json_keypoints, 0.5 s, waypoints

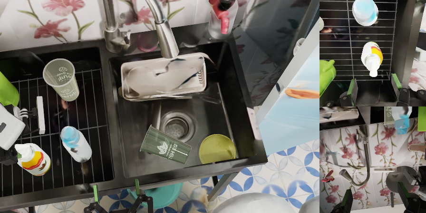R 249 57 354, 100 0 0, 0 100 1, 88. L 396 298 308, 0 0 -100, -99 -13 0, 68. Camera 70 -13 1226, 37 -6 -93, -17 -99 0
{"right": {"points": [128.9, 57.3, 354.4, 248.7, 3.0, 353.8, 249.1, 110.6, 354.5]}, "left": {"points": [396.2, 298.5, 427.6, 352.3, 292.4, 307.8, 439.5, 304.2, 307.5]}}

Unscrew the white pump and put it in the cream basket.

{"right": {"points": [128.5, 54.9, 350.6, 248.3, 0.6, 350.0, 248.7, 108.2, 350.3]}, "left": {"points": [396.3, 299.0, 428.0, 352.3, 292.9, 308.2, 439.6, 304.5, 307.9]}}
